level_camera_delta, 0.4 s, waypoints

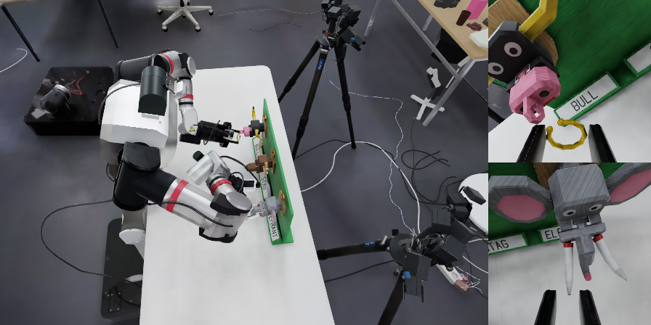R -13 1073 568, 51 86 -7, -9 -3 -100, 20. L -40 1137 941, 90 43 12, -17 58 -80, 40. Camera 1285, 0 82 57, 100 0 0

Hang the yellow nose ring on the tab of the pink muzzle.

R500500500500500500501 L502494502499501498460
